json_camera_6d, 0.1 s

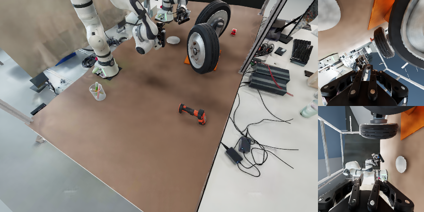R 36 -641 1157, 47 -74 48, 2 56 83, 40. L 189 -772 1295, -16 81 -56, 86 -15 -48, 20. Camera 863, -2 -56 -83
{"right": {"position": [0.036, -0.641, 1.157], "rotation": [0.882, 0.380, -0.280, 0.023, 0.558, 0.830], "gripper": 0.040}, "left": {"position": [0.189, -0.772, 1.295], "rotation": [0.474, 0.560, 0.680, 0.865, -0.152, -0.479], "gripper": 0.020}}

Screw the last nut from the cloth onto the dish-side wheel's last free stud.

{"right": {"position": [0.036, -0.641, 1.158], "rotation": [0.883, 0.379, -0.277, 0.020, 0.559, 0.829], "gripper": 0.040}, "left": {"position": [0.216, -0.786, 1.304], "rotation": [0.267, 0.557, 0.786, 0.961, -0.089, -0.263], "gripper": 0.000}}
